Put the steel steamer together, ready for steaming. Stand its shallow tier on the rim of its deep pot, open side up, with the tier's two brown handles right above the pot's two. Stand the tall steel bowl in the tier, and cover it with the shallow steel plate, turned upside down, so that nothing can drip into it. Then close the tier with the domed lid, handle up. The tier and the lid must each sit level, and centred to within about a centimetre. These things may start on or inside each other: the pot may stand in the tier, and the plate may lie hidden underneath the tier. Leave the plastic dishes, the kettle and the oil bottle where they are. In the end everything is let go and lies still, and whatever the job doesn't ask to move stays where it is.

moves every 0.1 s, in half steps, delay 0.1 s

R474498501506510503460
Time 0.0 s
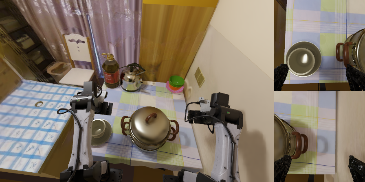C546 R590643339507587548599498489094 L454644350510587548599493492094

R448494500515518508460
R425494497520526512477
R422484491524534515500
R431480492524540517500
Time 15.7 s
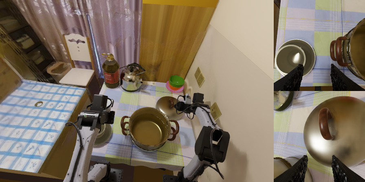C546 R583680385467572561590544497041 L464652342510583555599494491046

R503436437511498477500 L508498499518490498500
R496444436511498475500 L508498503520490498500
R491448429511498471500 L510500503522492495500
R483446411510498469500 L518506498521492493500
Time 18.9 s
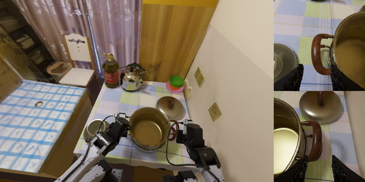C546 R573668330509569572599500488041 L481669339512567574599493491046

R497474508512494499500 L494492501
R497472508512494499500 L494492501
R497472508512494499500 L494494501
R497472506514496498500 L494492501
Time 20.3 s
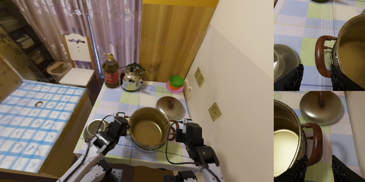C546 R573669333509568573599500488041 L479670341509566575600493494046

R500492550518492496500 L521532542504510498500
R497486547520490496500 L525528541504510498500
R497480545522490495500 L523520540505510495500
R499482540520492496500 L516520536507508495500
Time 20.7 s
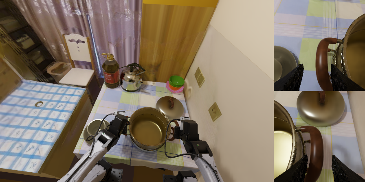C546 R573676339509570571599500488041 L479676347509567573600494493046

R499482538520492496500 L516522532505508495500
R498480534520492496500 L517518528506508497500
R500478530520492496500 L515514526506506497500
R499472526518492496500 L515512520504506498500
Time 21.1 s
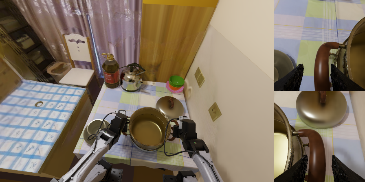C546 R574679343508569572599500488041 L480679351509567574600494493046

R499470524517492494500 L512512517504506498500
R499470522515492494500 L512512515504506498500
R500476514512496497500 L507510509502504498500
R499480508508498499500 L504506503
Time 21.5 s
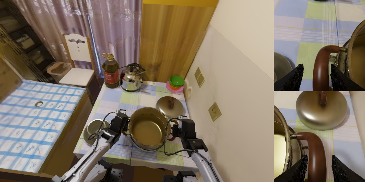C546 R574680345508568573599500489041 L480680353509566575600494493046

R499478506508498499500 L504504502500502498500
R499476506508496499500 L506504501
R499476506510496497500 L506504501
R499476506510496497500 L506504501
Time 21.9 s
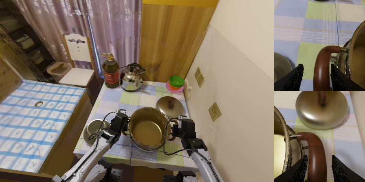C546 R574681345508568573599500488041 L480680353509566575600494493046

R499476506510496497500 L508504501
R499476506510496497500 L508504501
R499476506510496497500 L508504501
R501476506508496497500 L508504501
R501476506508496497500 L508504501
R499478506508498499500 L506504501
R499478506508498499500 L504502502
R501478506508498499500 L504502502
R501478506508498499500 L502502504
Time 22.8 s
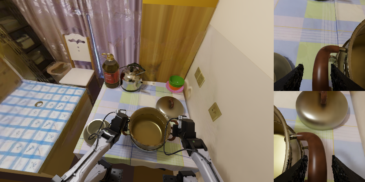C546 R574681345508568573599500489041 L480680353510566574600494492046

R499478506508498499500 L502502504
R499478506508498499500
R499478506508498499500
R501478506508498499500
R501478506508498499500
R501478506508498499500
R501478506508498499500
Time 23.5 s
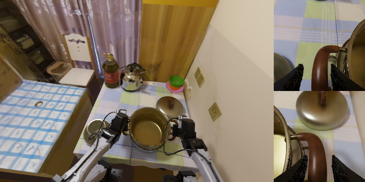C546 R574680345508568573599500489041 L480680353510566574599494492046

R501480506508498499500
R501482506506498499500
R500484504
R500486504 L498504498
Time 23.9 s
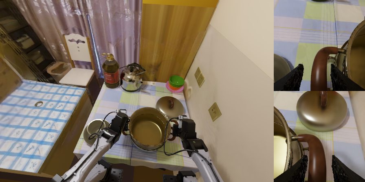C546 R574679345508567574599500489041 L481680353511566575599493492046

R498486504 L498504498
R498486504
R498486504
R500486504
R500486504
R498486504
R500486504
R500486504
R500486504
R500486504
R500490502504500500460 L500500500500500500460
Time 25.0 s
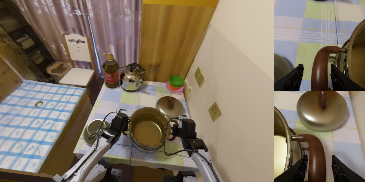C546 R574679345508567574599500490041 L480680353510566575599494492046

R500494502502500500460 L500500500500500500460
R508496499500504496480 L494500501500498502475
R508500497499496488482 L488500499501498508484
R508494499500492484483 L488500499501500508484
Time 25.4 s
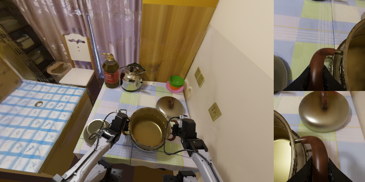C546 R573679346505566575599508486018 L482680353514566574599489491017

R506490499500490482483 L488500499501500510484
R506490499500490482490 L488502499501500510490
R506490499500490482490 L488500499501500510490
R507462505506490481490 L491472505507498507490
R507436509512492480490 L491444513513498505490
R507414511514490480490 L492424515517498504490
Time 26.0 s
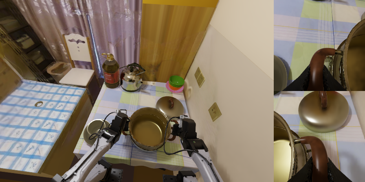C546 R573678346506566575599508485017 L482680353514566574599488492017

R508398515518490480490 L492400519519498504490
R506384515518490482490 L488376520521498506490
R504378514514490482490 L488364516519498508490
R503374512512490482490 L486360514517496508490
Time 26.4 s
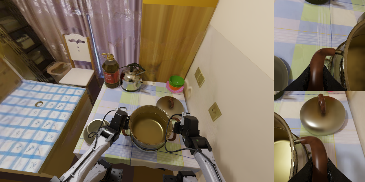C546 R573669346507565576598508485017 L483673353515565575599487491017

R503378510510490483490 L485364510515496508490
R496388515508490483490 L478372515513498509490
R488394520508492485490 L470380522511500509490
R475414543512492486490 L459396541517500510490
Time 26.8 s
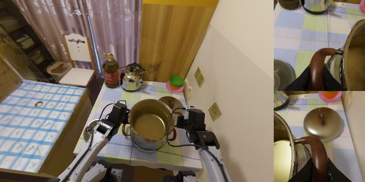C546 R573653347507564577598508485017 L483657355516564576599487491017

R465430561516494486490 L450410556521500510490
R460440573521494487490 L448420567525500509490
R473444560521494487490 L460424557527500509490
R472440566525496487490 L459418565531502510490
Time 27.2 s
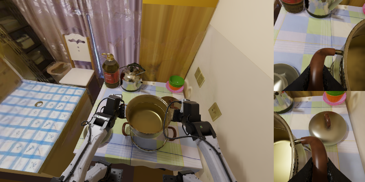C546 R567650354505565576599509486017 L476653361514565574599487492017

R464434573527496487490 L453412576533502510490
R461434579527496489490 L449410583536502512490
R456438586527496489490 L444410587536502514490
R456440586527496489490 L442412589536504514490
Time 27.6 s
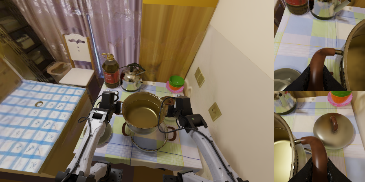C546 R560650362504565576599510487017 L470653368513566574599488493017

R459438577527498489490 L448410585534504514490
R457438582527496491490 L444410587536504516490
R456438584527498491490 L442410589534504516490
R459438579527496489490 L447410583534504516490
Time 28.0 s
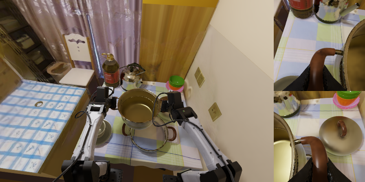C546 R553651372503565576599511487017 L462654377512566574599488494017

R455440582527496491490 L442410587534504518490
R453440582525496491490 L440412588534504518490
R457440578525498489490 L443414583534504518490
R453446580523498489490 L440414586534504518490
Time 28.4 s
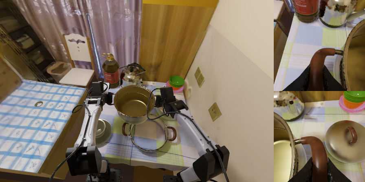C546 R545652382502565576599512488017 L454653386511565575599489495017

R451450578521498489490 L436414588533506520490
R458450569521498489490 L443412583533506520490
R459460565515498488490 L441418583531506521490
R457470563510498487490 L439426582527506521490
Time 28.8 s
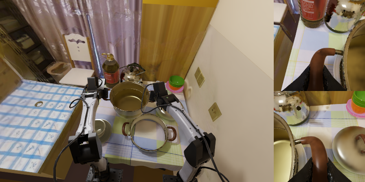C546 R537652392501564577599512489017 L446653396510565576599490496017

R464472553510498487490 L444426573527506521490
R460484553509496487490 L440430574527506523490
R460490553509496487490 L438436574527504523490
R462486555510496487490 L440432574529504523490
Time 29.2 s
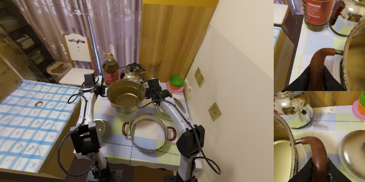C546 R530654401500564577599513489017 L439654404510565575599490496017

R467502548513496488490 L447456563529504523490
R474514539515498488490 L458480549525506521490
R482510536519498488490 L467482544525506521490
R486518532521498489490 L471492542527506521490
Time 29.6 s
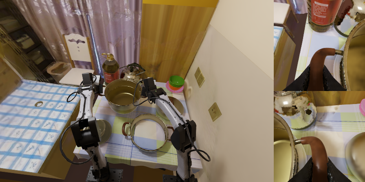C546 R525659406499565576599513490017 L434659409509566575600491497017

R489524527521498489490 L474500537529506521490
R491532525521498489490 L476508535527506521490
R493530525521498489490 L478506535529506521490
R493512527523498489490 L478484539531508521490
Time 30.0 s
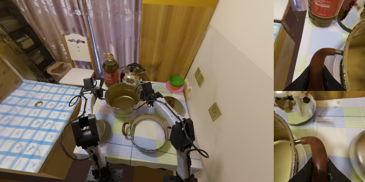C546 R523671407499566575599513490017 L432671410508567574600491497017

R495498529523498489490 L479472541531508521490
R493492529523500489490 L481460543531508523490
R494496531523500489490 L479462541531508521490
R497500525519498488490 L480468537525508521490
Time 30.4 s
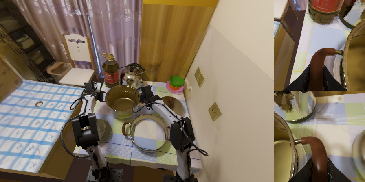C546 R523677407499566575599513490017 L432677410508566574600491497017

R498504520514498486490 L484472532520508520490
R500504516510498487490 L485474530518508518490
R501510512508498485490 L485480524514506516490
R501516510506496483490 L486486522512506517490
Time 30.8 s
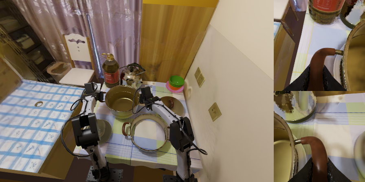C546 R522678408499565576599513490017 L432678410508566575600491497017

R501522508504496483490 L486492522510506517490
R501522508502496484490 L486492520510506517490
R504522503500496482490 L488496516506506515490
R506524499498494482490 L489500509502504514490
R507526495496492480490 L491502505500502514490
R505526495496492480490 L491502505500502514490
R503526494496492480490 L493502507499504512490
R503526494496492480490 L493502507499504512490
R503526494496492480490 L493502507499504512490
R503526494496492480490 L493502507499504512490
R503526494496492480490 L493502507499504512490
R505526495496492480490 L493502507499504512490
R507524495496492480490 L493502505499504512490
R510524497496492480490 L493502505499504512490
R510524497496492480490 L493502505499504512490
R510524497496492480490 L493502505499504512490
R507524495496492480490 L493502505499504512490
R507524495496492480490 L493502505499504512490
R506532499496496486490 L497504506499502508490
R504540503497500490490 L501508506498502504490
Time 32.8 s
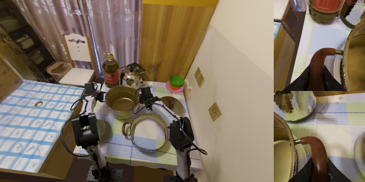C546 R522679408499565576599514490017 L432678410508566575600492497017

R504538503497498490526 L500508504498502504525
R504534503497498490526 L500510502498502502525
R504532503497500492520 L500510500498498498520
R500524504498506502500 L504508498498492486500
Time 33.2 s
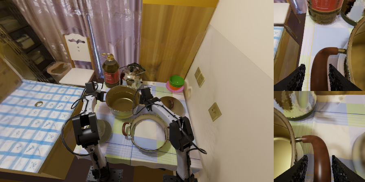C546 R523681408500565576600507494041 L431679411505566575600501492040

R500518504499510508500 L505502495500490482500
R498518502499510510500 L505502495500488480500
R501490476497512510500 L502482470497486478500
R502460451495512513500 L499460442497486476500
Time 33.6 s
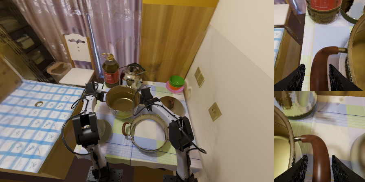C546 R523681408501565576600504496041 L431679412505566575599504490041

R502430431496514515500 L504442419497488474500
R502406415496514517500 L510422396499488472500
R521398419496518521500 L509422388493488473495
R541410425495520523500 L509432388485488474495
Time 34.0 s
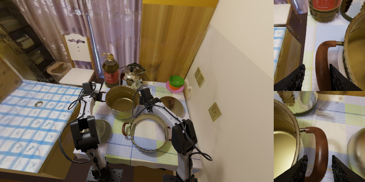C546 R522674401500566575600503497041 L429672404504567575599504490040

R552434433493522523500 L512454398479490472500
R558450433489522523500 L518472395472490471500
R565454434487522526500 L521478389470490469500
R565450434487520528500 L522480383468490470500
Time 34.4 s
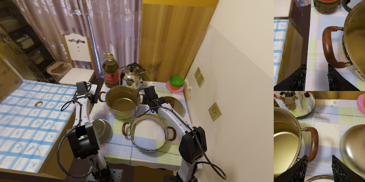C546 R528663392501566575600506494041 L425668392503574567600504492037

R561440434489520529500 L518480379469488474500
R554434433492518531500 L520484379469488476500
R551434434492518531500 L520490377469488477500
R536446445493516529500 L522486399475486479500
